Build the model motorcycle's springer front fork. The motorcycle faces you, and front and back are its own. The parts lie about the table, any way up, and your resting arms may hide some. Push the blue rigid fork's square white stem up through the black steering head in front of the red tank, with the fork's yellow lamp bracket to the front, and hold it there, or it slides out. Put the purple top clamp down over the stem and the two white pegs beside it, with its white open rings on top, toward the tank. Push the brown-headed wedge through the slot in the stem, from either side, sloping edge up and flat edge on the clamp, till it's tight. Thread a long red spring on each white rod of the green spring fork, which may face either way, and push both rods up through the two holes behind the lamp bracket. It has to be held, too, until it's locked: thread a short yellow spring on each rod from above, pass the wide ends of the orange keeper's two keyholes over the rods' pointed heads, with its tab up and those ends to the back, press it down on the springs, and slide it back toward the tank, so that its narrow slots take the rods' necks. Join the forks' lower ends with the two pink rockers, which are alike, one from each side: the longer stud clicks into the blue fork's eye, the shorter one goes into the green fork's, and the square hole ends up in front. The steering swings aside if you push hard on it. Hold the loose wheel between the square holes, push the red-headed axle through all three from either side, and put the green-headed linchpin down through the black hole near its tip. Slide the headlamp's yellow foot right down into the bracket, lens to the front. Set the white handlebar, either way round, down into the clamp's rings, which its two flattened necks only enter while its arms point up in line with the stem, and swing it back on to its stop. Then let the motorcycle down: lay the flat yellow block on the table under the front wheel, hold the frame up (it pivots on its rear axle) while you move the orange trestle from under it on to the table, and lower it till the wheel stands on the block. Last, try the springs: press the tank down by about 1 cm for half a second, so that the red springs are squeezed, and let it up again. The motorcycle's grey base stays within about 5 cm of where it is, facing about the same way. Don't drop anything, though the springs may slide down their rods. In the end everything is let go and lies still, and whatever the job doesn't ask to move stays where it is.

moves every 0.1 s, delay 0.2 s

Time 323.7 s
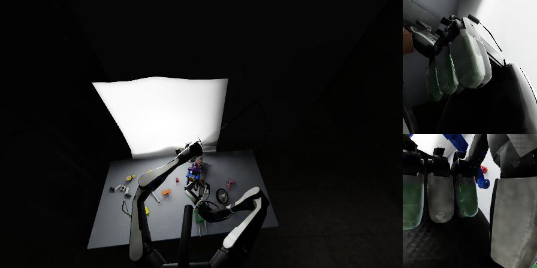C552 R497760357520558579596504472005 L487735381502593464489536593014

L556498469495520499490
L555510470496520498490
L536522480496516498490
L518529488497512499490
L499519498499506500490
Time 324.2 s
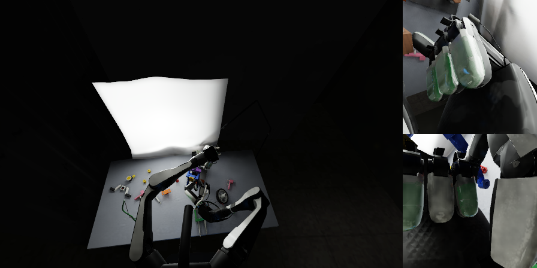C552 R497760357520558579596504472005 L512734367492590456518544588014

L489507504
L491499505
L495498504
L499497502
L500497501
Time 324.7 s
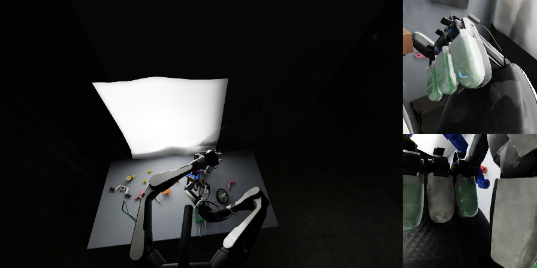C552 R497760357520558579596504472005 L512742365488588454525547585014

L500497501
L500497501
L500497501
hold
hold
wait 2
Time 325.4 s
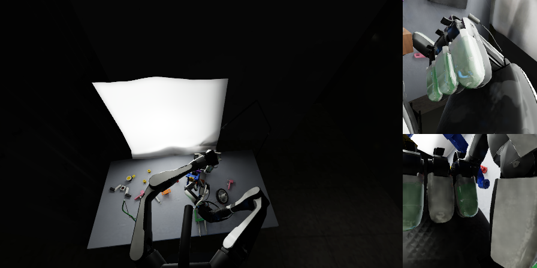C552 R497760357520558579596504472005 L512741366489588455525547585014

L499500501500500499490
L497500501500499498490
L495499502499498497490
L493499503
L493500503
L494500502
L495500501
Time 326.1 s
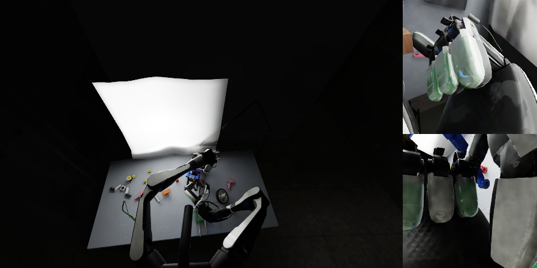C552 R497760357520558579596504472005 L510741366491589454525546585014

L495500501
L496500501
L498500501
hold
hold
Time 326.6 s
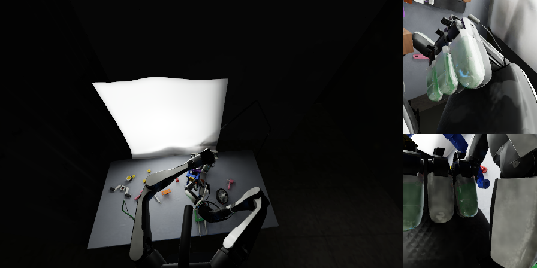C552 R497760357520558579596504472005 L508741367491589454525546585014

hold
R503499500 L497502500500500499490
R506499500 L495503499
R506499499500501500499 L492502500
R507499500 L490501502
R509498500 L489501502
R510498500 L489501503
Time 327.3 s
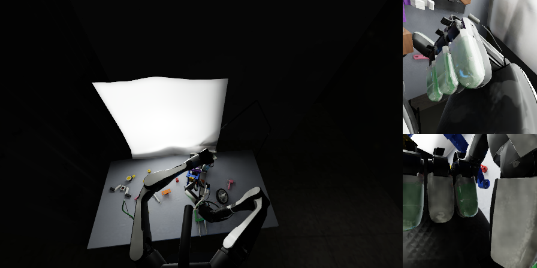C552 R497760357520559579596504473005 L506741367492589455526546585014

R509498501 L490500503
R508499501 L490500503500500499490
R507499501 L491500502
R507499501 L490501503500500501490
R507499501501503499499 L489501503500499502490
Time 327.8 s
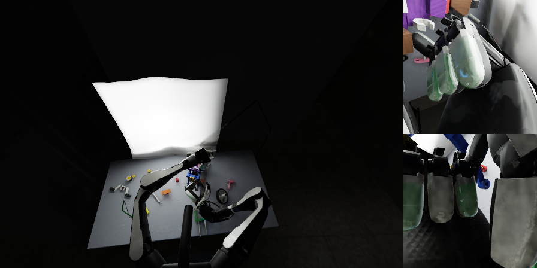C552 R498760357519559579596504474005 L502741368493589455526546585014

R507499501 L486502504500498503490
R506500501 L484503505500497504490
R506499502 L481503506500497504490
R506499502 L479502507500496505490
R506499502 L477502508500496505490
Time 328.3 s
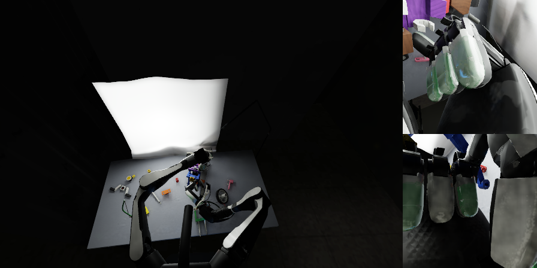C552 R498760357520558579596503474005 L502741368493589455528545585014

R506500502 L477502508500496505490
R506499502 L474503509500495506490
R506499502 L472503510501495507490
R506499502 L472503510501495507490
R506499502 L472503510500495507490
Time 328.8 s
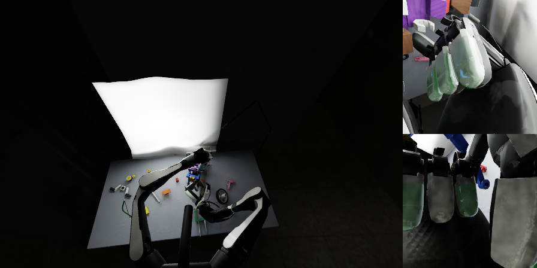C552 R498760357520558579596503473005 L502741368494589454528545585014

R505499502 L472503510500495507490
R505499502 L472503510501495507490
R506499502 L472503510501495507490
R506499502 L472503509501495507490
R506499502 L472503509500495507490
R505499502 L472503510500495507490
R505499502 L472503510500495507490
R505499502 L472503509501495507490
R506499502 L472503509501495507490
R505500502 L476503508500496506490
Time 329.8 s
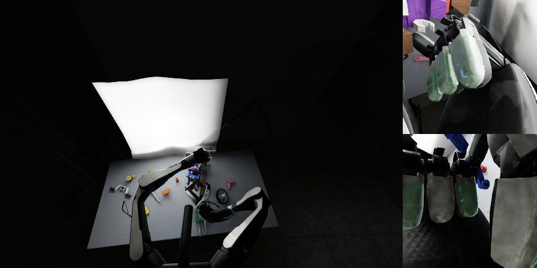C552 R498760357520558579596503473005 L502741368495589454528545585014

R505500502 L480503507500496506490
R505500502 L483502506500496505490
R504500502 L487502505499497505490
R503500502500501500499 L490502504499497504490
R503500501 L493502502499498503490
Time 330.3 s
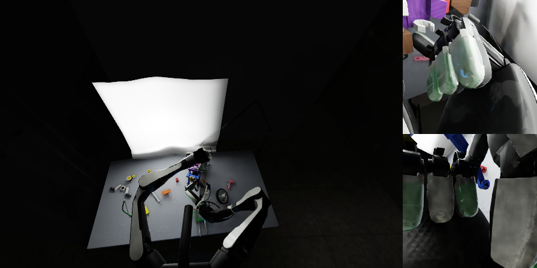C552 R498760357520558579596503473005 L502741368494589454528545585014

R503501501 L496502501
R503501501 L500501500499499501490
R502501501 L501501499
R504500502 L496502501
R505500502 L492503503500498502490
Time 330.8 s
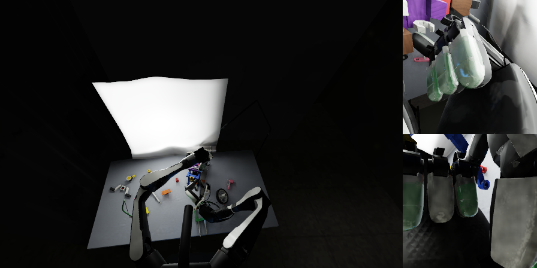C552 R498760357520558579596503473005 L502741368494588453526547585014

R505500501 L492503502
R507499502 L489503503500498502490
R508499502 L485504505499497503490
R507499502 L482504506499497503490
R506499502 L479505507500497504490
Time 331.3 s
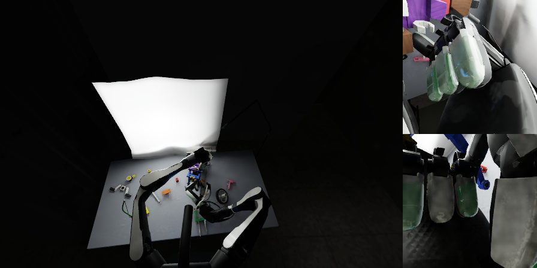C552 R499759357519558579596504474005 L502741368494588453526546585014

R506499502 L477505508500496505490
R506499502 L474505508500496506490
R506499502 L474505509500496506490
R506499502 L472505509500495507490
R506499502 L469506510500495508490
R506499502 L468506511500495508490
R505499502 L469506510500495507490
R506499502 L469506510500495507490
R505499502 L469506510500495508490
R505499502 L469506510500495508490
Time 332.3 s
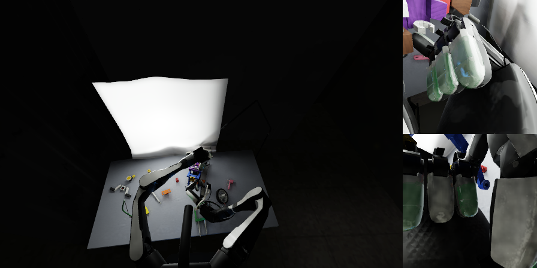C552 R499759357519558579597504474005 L502741368496588453527546584014

R505499502 L469506510500495508490
R505499502 L469506510500495508490
R505499502 L469506510500495508490
R505499502 L469506510500495508490
R504500502501501499521 L476505508500496507518
R503500502501501499522 L481504506500497505518
R502501501500501500515 L485503505500497504512
R497505499498499500510 L493501503500498502508
R495505499498499500507 L497501501500499501506
R494505499497498500506 L499500501500499501505
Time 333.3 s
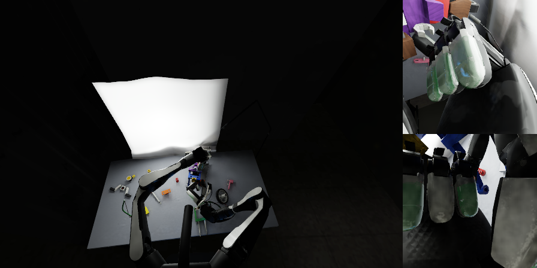C552 R501758357521556580596504472015 L500741369495588453526547585021

R493505499497498500505 L502500500500500500505
R493505499498498500505 L504500499500500499505
R493506498497498501505 L505500498500500499505
R493506498497498501505 L503501499
R493506499498498500505 L502501499
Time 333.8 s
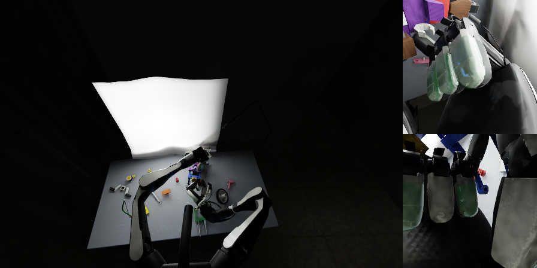C552 R501758357521557580596504472016 L500741369495588453525547585023

R493506499498498500505
R495505499498498500505
R497504499
R497504499
R499504500
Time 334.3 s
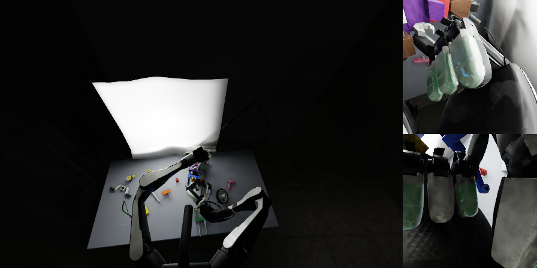C552 R499758357520557580596504473017 L501741369495588453525547585023

R500503500
R501502500
R501502500
R502502501
R500501499
R500500498 L501500500
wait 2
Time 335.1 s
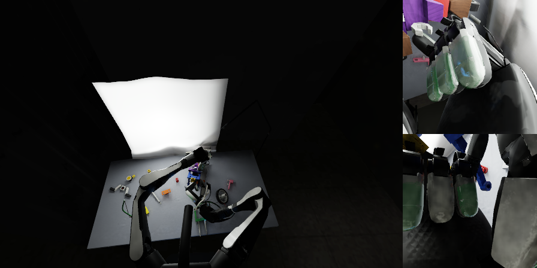C552 R498759357519557580596504474017 L501741369495588453525547585023

R498497489 L502491502
R496495479 L504482504
R492490465496499503500 L502468509503501498500
R489488455491499506500 L499460513505502497500
R492485458489500508500 L478483523510504493520
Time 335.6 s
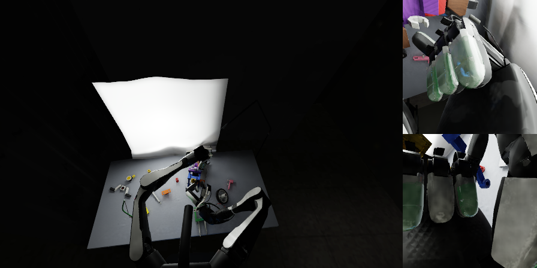C552 R500759353522559578596502471017 L502737370495588453526547585023

R496484464488500509500 L459511530514505490520
R497486475492500506500 L449531533514502489526
R498488483496499503500 L450535535513499489521
R498492490 L459529535515499488523
R498493495 L464524535516499488518
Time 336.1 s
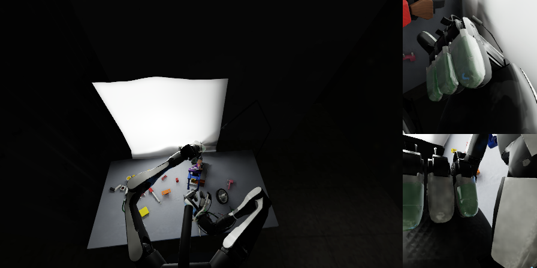C552 R498756337517574565595506469017 L491736382506596472538524589041

R497494498 L461522538520501487522
R498495498 L456522541523502485518
R497494498 L448523531523509486524
R497494498 L444524520522516489520
R498496499 L450528494511522491515
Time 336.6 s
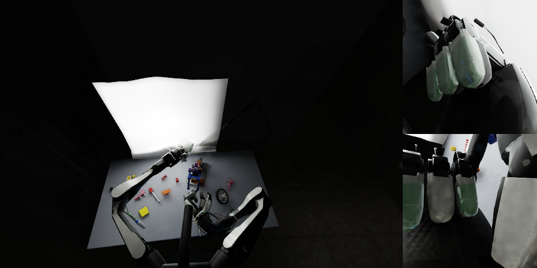C552 R498755336517575563595505469017 L476748400530595503544484588064

R499498499 L454535473505529499510
L457542456498531507507
L462543448491527507505
L464536451489522507500
L466532451486519506500
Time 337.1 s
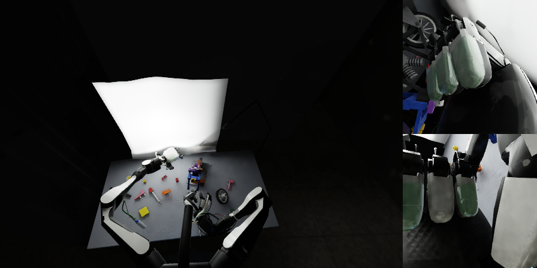C552 R497754336516575564595506470017 L457764390540592495573472563078

L465529452485516507500
L465527453485514508500
L471522461488511506500
L476519467490508505500
L487514478493505503500
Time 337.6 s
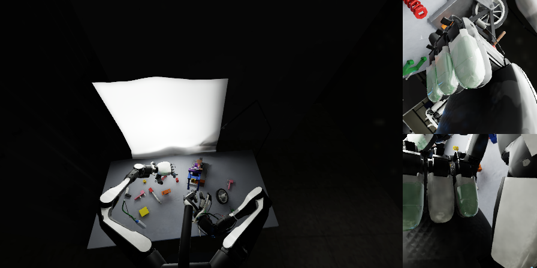C552 R497754336515575565595507470017 L443779365524589462591493542078

L495511486496503502500
L499506495
L500503498
hold
hold
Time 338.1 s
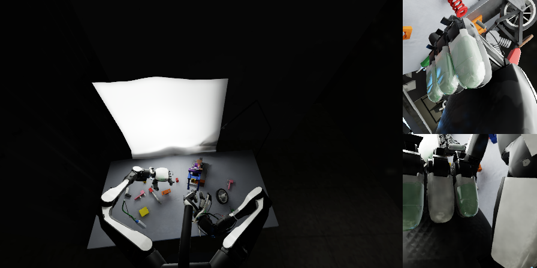C552 R497754336515575565595507470017 L438784357518586453593501536078

hold
L502508496
L504514493
L505513492
L505511492
L504510494
L502509494
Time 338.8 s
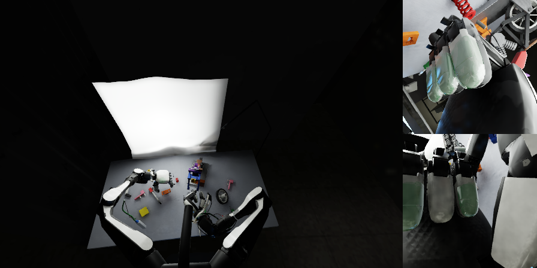C552 R497754336515575565595507470017 L439788355517587453593500536078

L502506496
L502506497
L502507497
L502507496
L502507496
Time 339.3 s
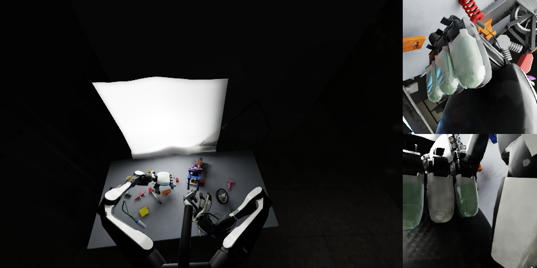C552 R497754336515575565595507470017 L439792353518587453593500536078

L502504497500500499460
L502502498500500499460
L501500499500500500460
L500500500500500500460
L500500500500500500460
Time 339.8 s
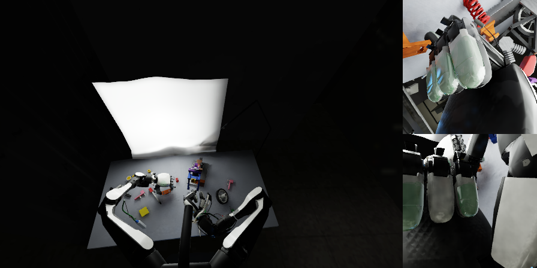C552 R497754336515575565595507470017 L440794352518587453593500536062

L500500500500500500460
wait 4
L501491501501500500490
L503481501503501500490
L515479492509504502490
L526482482514507505490
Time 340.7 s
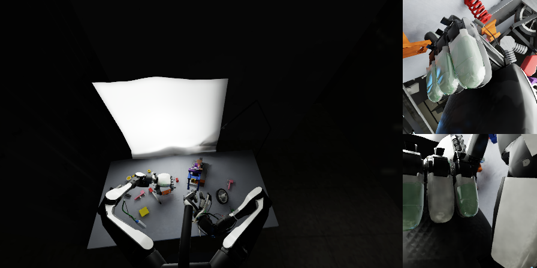C552 R497754336515575565595507470017 L440792351517587454594500535062

L531486467516508509490
L532488459517507511490
L522489457517503515490
L512489459518499518490
L502487469520496519490
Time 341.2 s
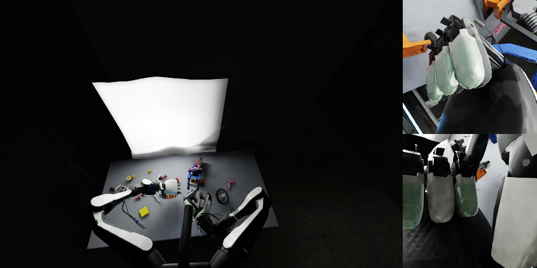C552 R497754336515575565595507470017 L452786340500597477596506526062

L497486476520493517490
L494486488520491513490
L495485497520491510490
L496485510523493508490
L496488513522492504490
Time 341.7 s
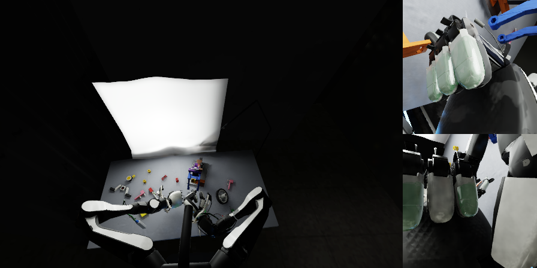C552 R497754336515575565595507470017 L452781330473596508589521541062

L499495517524495503490
L500500520525496502490
L505514515523499502490
L508525510521502503490
L510535500515504503490
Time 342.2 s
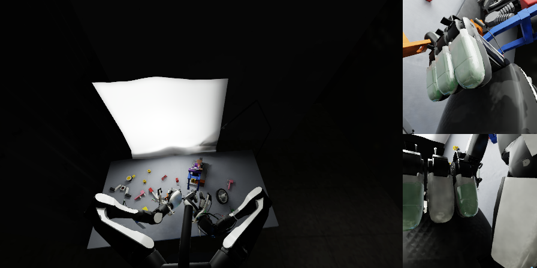C552 R497754336515575565595507470018 L449777339463582544582507557062

L511538494511505504490
L508530494506503503490
L506521495
L503510498
L501503500
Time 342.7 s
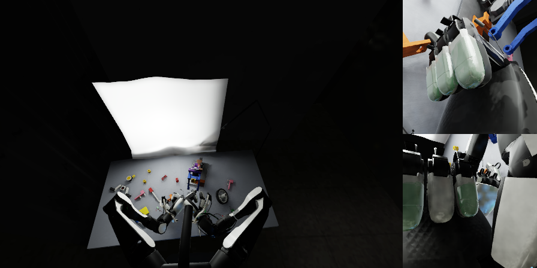C552 R497754336515575565595507470018 L452791339462569561585500553062

hold
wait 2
L500503500
L500506500
L500507500
L500506500
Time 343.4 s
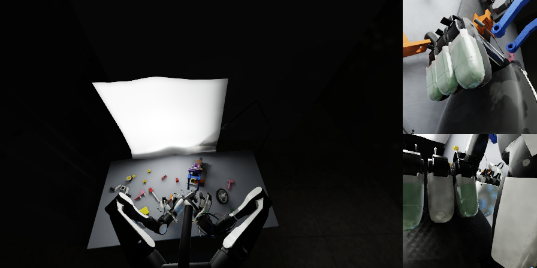C552 R497754336515575565595507470018 L452792339462569562585500553062

L500506500
L500506500
L500506500
L500504500
L500504499
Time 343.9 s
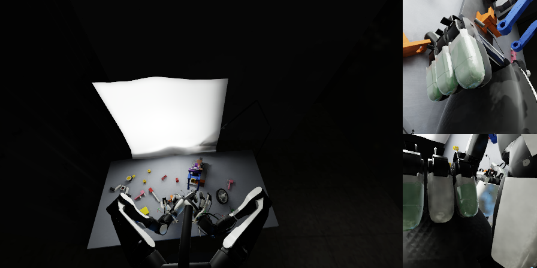C552 R497754336515575565595507470018 L452795339462568563585499553062

L500504498
L500500500500500500490
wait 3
R509503493 L500501500500500500518
R518507486501501498500 L500501500500500500518
R535508471500501497500 L500500500500500500515
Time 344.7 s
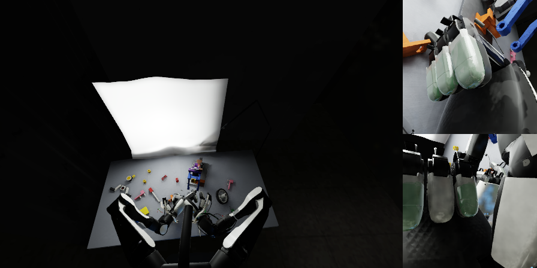C552 R498754335515574565595507470018 L452795340462567563585498553062

R546507459 L500500499500500500509
R549505455498500497500 L505497492500500500507
R550507456498500496500 L510493484499500500506
R542505463497500497500 L521486476496500498494
R535504468496501497500 L529480472494501496493
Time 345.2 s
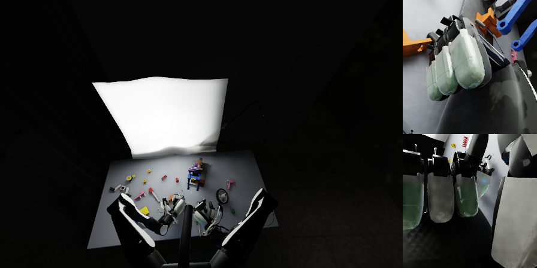C552 R513754320514572568595509470018 L453794338461567563585499553071

R523501479497501498500 L532478477485502493480
R515501486497501499500 L531479483476504492481
R507501493 L525483483471505491475
R503501497 L520487480470506491483
L521490476470507490483
